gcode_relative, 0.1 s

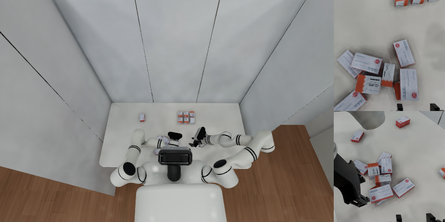R 289 -149 158, 26 48 -84, 88 -48 0, 45. L 239 -22 100, 22 -5 -97, -22 -98 0, 49. Camera -159 16 1396, 50 2 -87, -1 -100 -2

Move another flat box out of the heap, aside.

T1 G91 G1 X0.0 Y0.0 Z0.0 A0.0 B0.0 C0.0 S45.8
T2 G91 G1 X7.1 Y-1.2 Z-9.1 A0.0 B0.0 C0.0 S49.7
